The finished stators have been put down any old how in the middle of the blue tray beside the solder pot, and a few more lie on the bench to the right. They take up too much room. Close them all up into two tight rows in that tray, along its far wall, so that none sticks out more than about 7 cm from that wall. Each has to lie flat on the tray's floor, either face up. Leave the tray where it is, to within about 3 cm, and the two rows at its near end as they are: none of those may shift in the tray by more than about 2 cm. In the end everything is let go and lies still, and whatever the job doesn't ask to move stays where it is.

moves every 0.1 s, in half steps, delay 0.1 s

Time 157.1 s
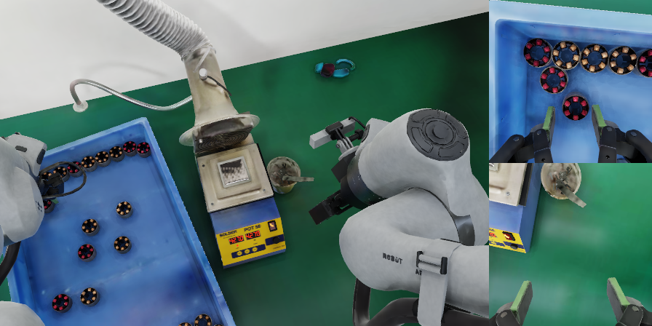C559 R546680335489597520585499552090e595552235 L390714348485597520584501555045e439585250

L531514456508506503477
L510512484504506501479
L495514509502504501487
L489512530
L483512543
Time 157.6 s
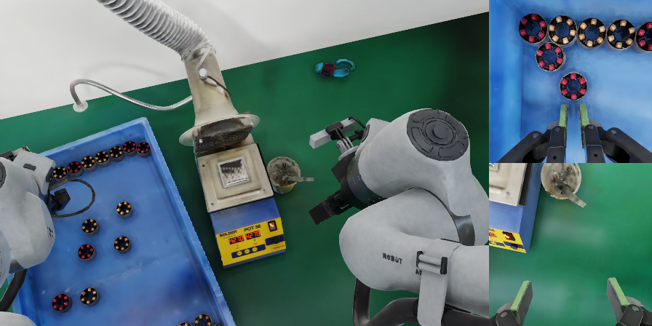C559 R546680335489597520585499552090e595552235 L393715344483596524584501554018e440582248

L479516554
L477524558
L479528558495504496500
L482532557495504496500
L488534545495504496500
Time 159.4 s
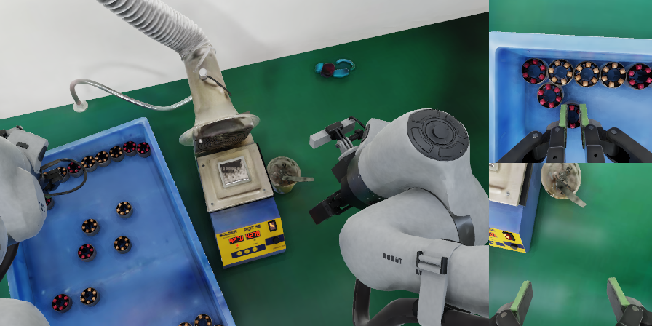C559 R546680335489597520585499552090e595552235 L388713353483595525586502551018e438586251

L534510435499512496500
L527518448499508496500
L518524466
L513526481
L512522485
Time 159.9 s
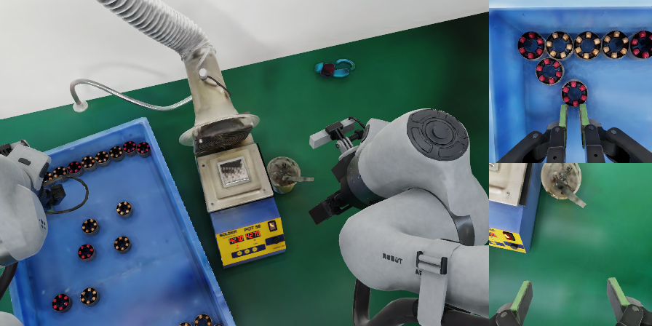C559 R546680335489597520585499552090e595552235 L391715346485596525588501547018e438582248

L507516492
L506512496
L505510498
L505510498
L505510498
L505510498
L505510498
L503510497
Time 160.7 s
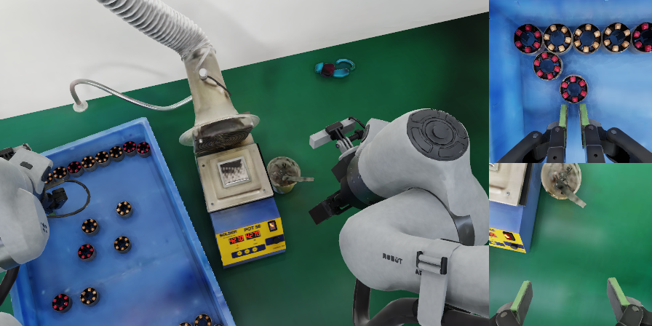C559 R546680335489597520585499552090e595552235 L392716344486596525589501546018e437583248

L503508497
L501506498
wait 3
L493502514
L486502529
L478500543
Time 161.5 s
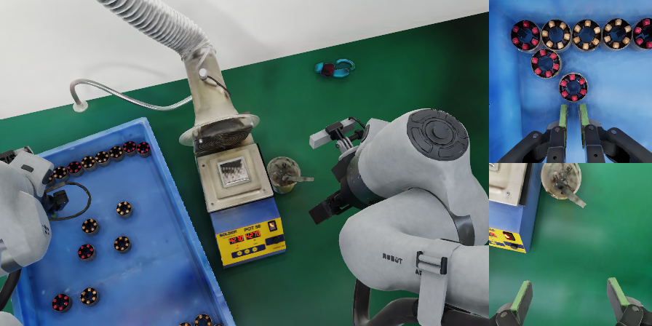C559 R546680335489597520585499552090e595552235 L392717344486596525589500546018e437583249

L474502556
L473504558
L475506559
L481506546
L489506532
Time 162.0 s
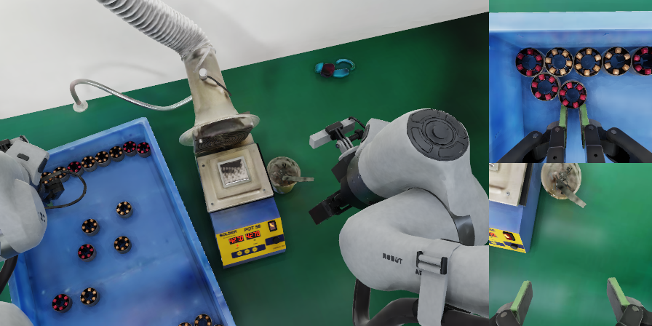C559 R546680335489597520585499552090e595552235 L388716351486595527589500546018e436586250

L493506521
L495504513
L495504513
L495504513
L495504513
L495504513
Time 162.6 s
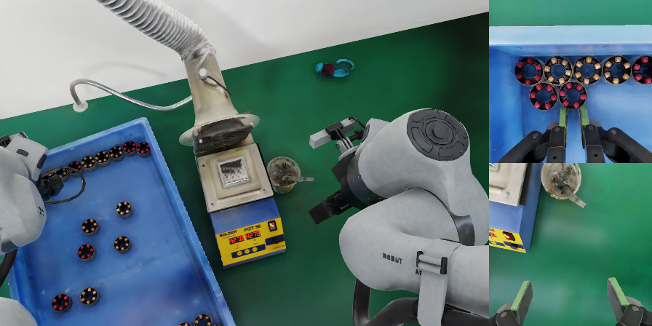C559 R546680335489597520585499552090e595552235 L388717353486595526589500546018e435588252

L495504513
L495504513
L495504513
L495504513
L495504513
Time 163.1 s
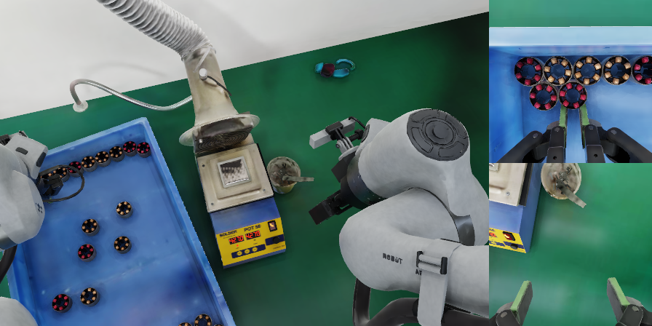C559 R546680335489597520585499552090e595552235 L388717353487596525589500546018e436587251

L506488489
L518472468
L541452438
L566434409
L606436381494502498540
L634444361487504495540
L639458360483502494539
L628470365481502493530
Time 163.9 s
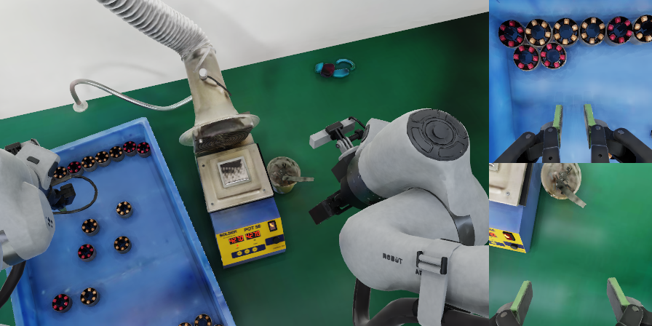C559 R546680335489597520585499552090e595552235 L401711343490597523590499544035e440578245

L595486383484500497521
L563500399488500498512
L536516417491498501500
L520528431495498502500
L512534447
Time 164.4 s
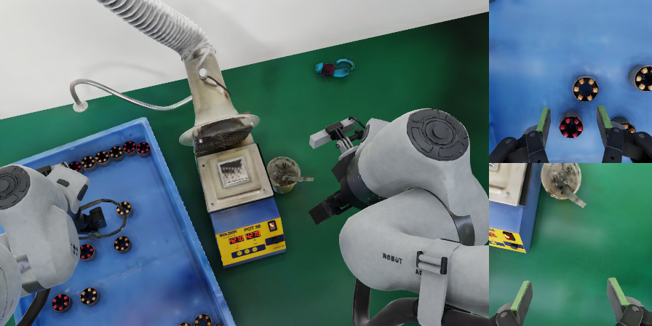C559 R546680335489597520585499552090e595552235 L416713328494599516591499542061e446571238

L511538457
L509524474
L505508485
L503498492
L502492494
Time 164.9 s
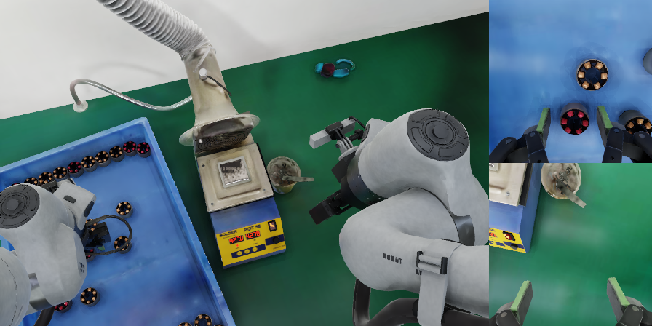C559 R546680335489597520585499552090e595552235 L418718323493599515591500542061e446572239

L502492494
L503492492
L503492492
L503492492
L503492491
L503492491
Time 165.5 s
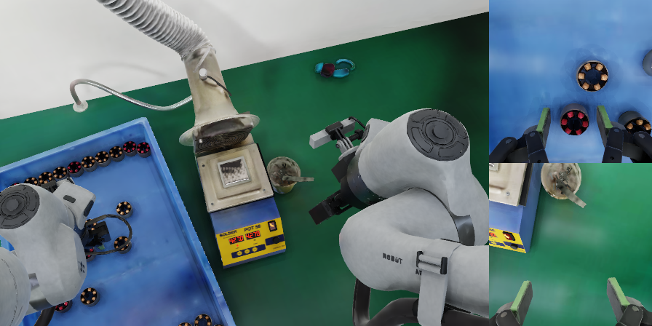C559 R546680335489597520585499552090e595552235 L417718324493599515591500542061e446572239

L503494491
L503494491
L503494491
L503494491
L503494491
L501494490
L501494490
L503492491
L503490492
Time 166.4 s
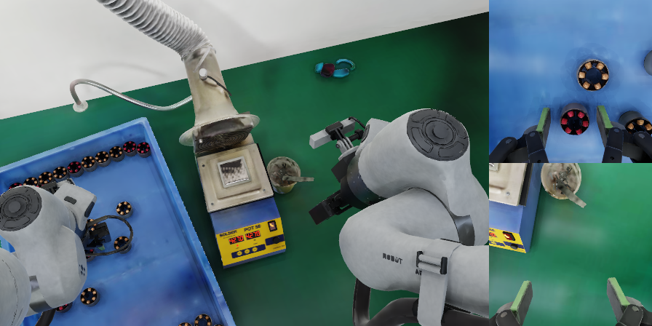C559 R546680335489597520585499552090e595552235 L418718323492599515590500543061e446572239

L502490494
L502490494
L500492494
L500492494
L500492494
L500492494
L500492494
L500492494
L499494496500500500460
L499496496500500500460
L499498497500500500460
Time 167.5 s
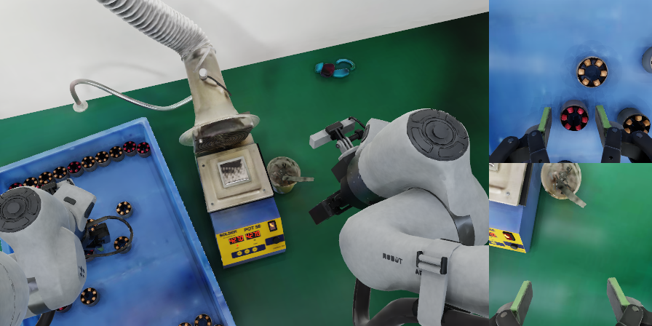C559 R546680335489597520585499552090e595552235 L418717323492598516590500543048e446571238

L498500499498500499460
L498502499498500499462
L498504499498500499466
L498504499497500501466
L497502501498500499466
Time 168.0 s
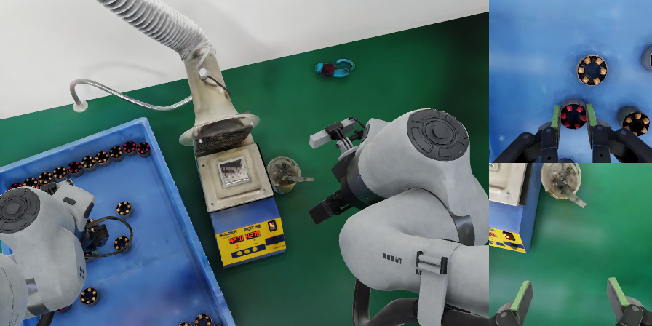C559 R546680335489597520585499552090e595552235 L418717322492598516590500543034e447571237

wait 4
L497474501
L497446503
L485432524
L476426544500498500490
L452452587499492502490
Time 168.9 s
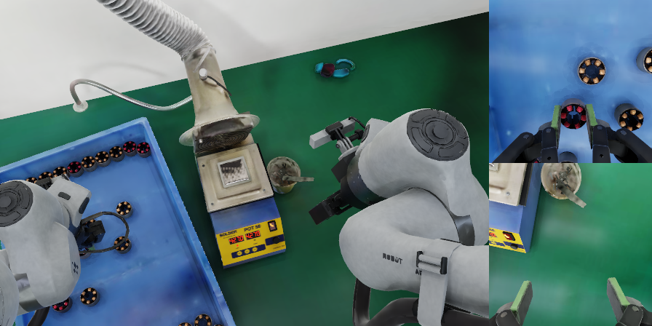C559 R546680335489597520585499552090e595552235 L416709324493598516590500543034e446570236

L431482624497486501490
L416508648497482501490
L408532665497482501490
L419562645497486501490
L435582623496490501490
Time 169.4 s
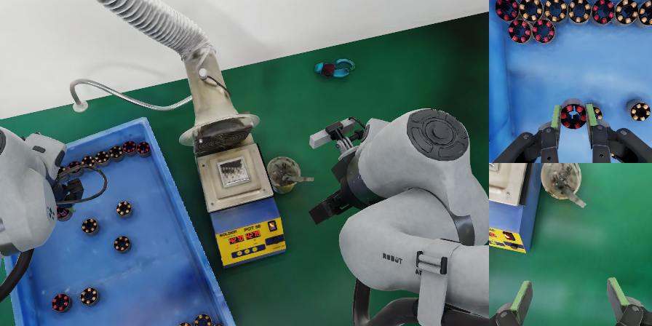C559 R546680335489597520585499552090e595552235 L403703344490598516586500551034e444575242

L460588588496494499490
L479584565
L491570548
L498558535
L503542529500498494490
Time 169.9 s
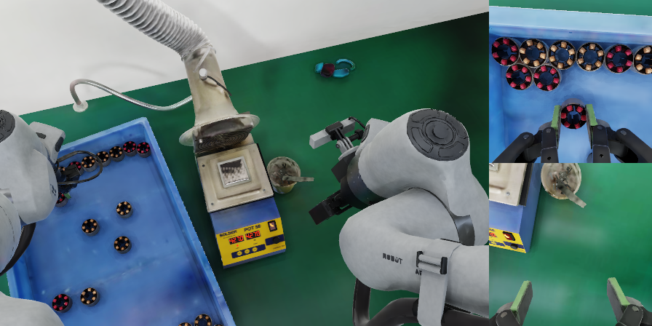C559 R546680335489597520585499552090e595552235 L397714353488598514585503553034e441587252

L505530523502498494490
L505524521502498494490
L506520519502498494490
L507520517502498494490
L507520515502498494490
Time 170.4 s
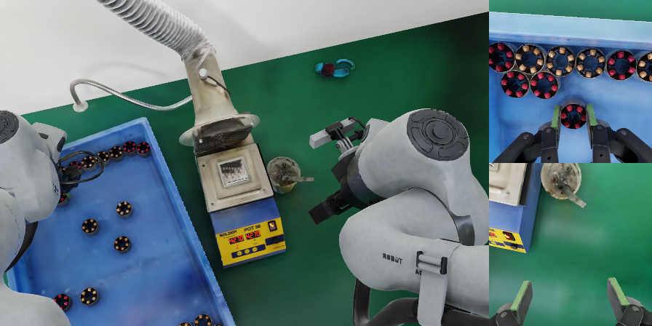C559 R546680335489597520585499552090e595552235 L397716354488598514585503553034e441590254

L507522515500498494490
L507522515500498494490
L507522515500498494490
L507522515500498494490
L508522513500498494490
L506520513502498494490
L503514510
L502514505
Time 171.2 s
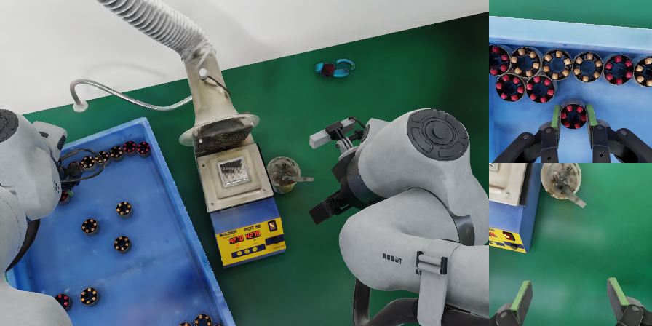C559 R546680335489597520585499552090e595552235 L397717356489598514584502554034e440591254

L503514503
L503514503
L502504501501502498516
L498492499500502500516
L511492481505502504516
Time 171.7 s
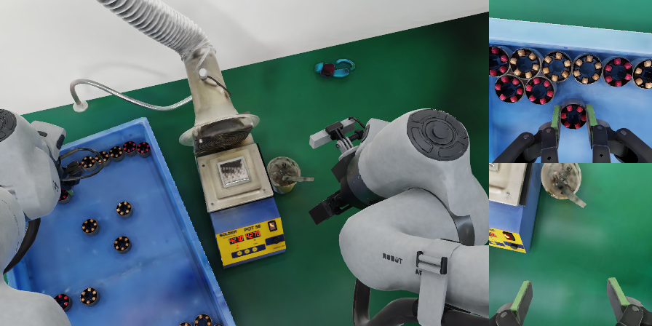C559 R546680335489597520585499552090e595552235 L397717356490598514584501555037e440591254

L522492463509504505510
L532492446514504509491
L542488430516502510490
L535488436514504509470
L523486447510504508478
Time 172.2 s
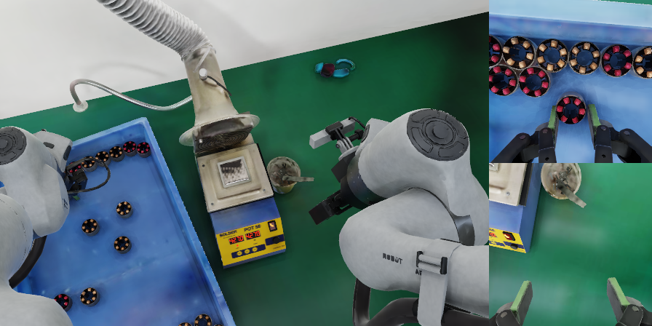C559 R546680335489597520585499552090e595552235 L400719354487597521584500554038e441589253

L504488472506502506481
L489492496502502505491
L479494516
L470492532
L464494542
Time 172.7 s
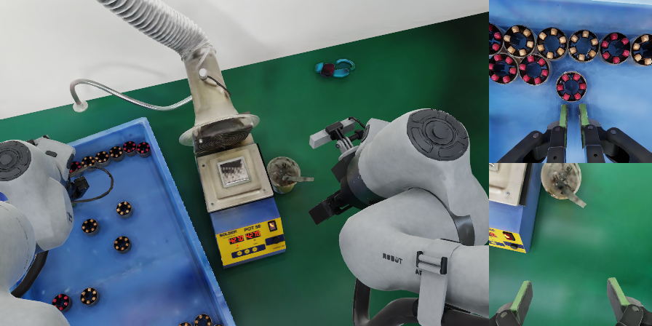C559 R546680335489597520585499552090e595552235 L401718352486596524585499553018e442587252

L461496545
L471498534
L480500520
L488498515
L493496514501506503500
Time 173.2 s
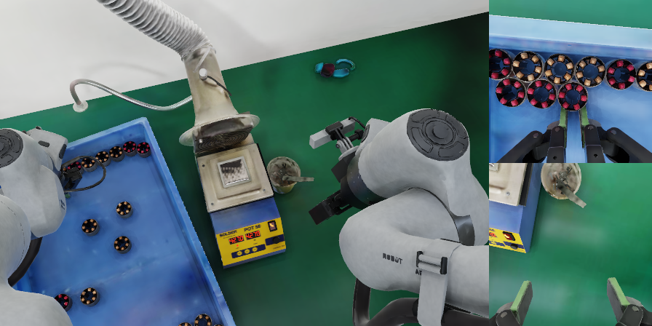C559 R546680335489597520585499552090e595552235 L396718357485596523584500554018e441590254

L493496513501506503500
L493496513501506503500
L493496513501504503500
L493496513501504503500
L505480493503504503500
L516464474503504503500
L540440448503504503500
L562418422501504503500
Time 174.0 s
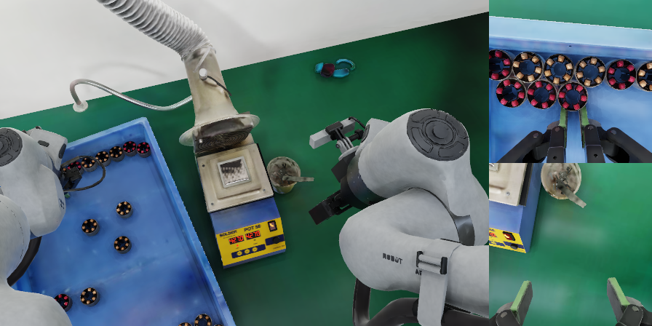C559 R546680335489597520585499552090e595552235 L396718357485596523584500554018e441589253

L593424406492514499540
L611436395481520493540
L599466399479522493540
L579488409481520493531
L546512423488514498521
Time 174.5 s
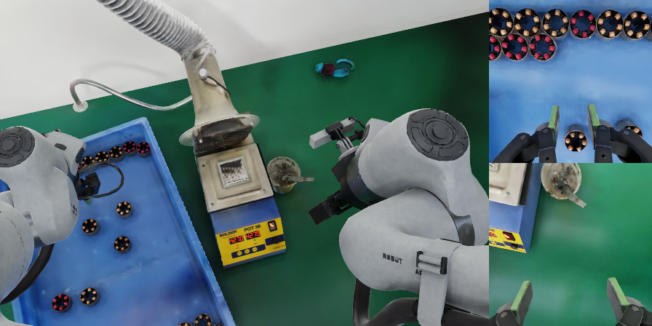C559 R546680335489597520585499552090e595552235 L412710347491598519588499548044e446579246

L526530433493510502512
L516538444497508503500
L509540457499506504500
L503522473501506504500
L498506487502506505500
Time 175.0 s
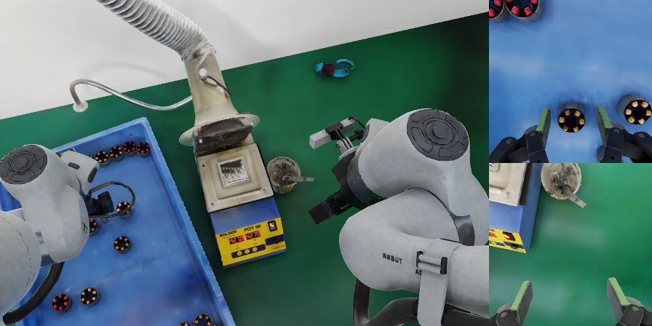C559 R546680335489597520585499552090e595552235 L417717338494599514589500545060e446578245

L496494494503506503500
L498490495503506503500
L498490495503506503500
L498490495503504503500
L496490494503504503500
L496490494503504503500
L496490494503504503500
L496490494503504503500
L496490494503504503500
L496490492503504503500
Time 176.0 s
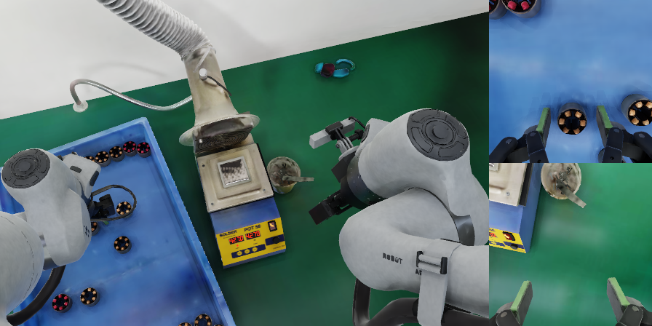C559 R546680335489597520585499552090e595552235 L417718338493599514589500545060e446578246

L500492489
L500492487
L502492488
L501490490
L501490490
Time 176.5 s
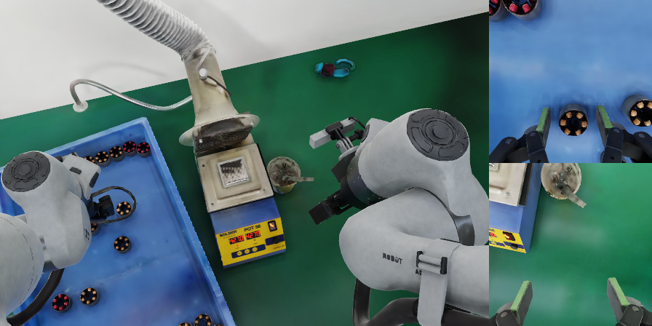C559 R546680335489597520585499552090e595552235 L417718338492599515590500544060e446578246

L501490492
L501492492
L500494494
L500496494
L500496494
L500496494
L500494494
L500494494
L499494496
L499496496
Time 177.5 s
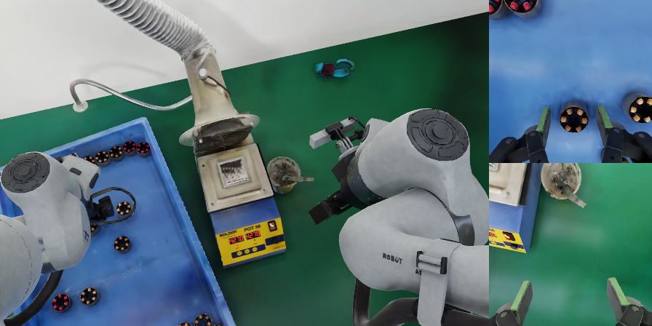C559 R546680335489597520585499552090e595552235 L417718338492599515590500544060e446578245

L501496496500502500460
L499496496500502500460
L501496496500500500460
L501496496500500500460
L501496496500500500462
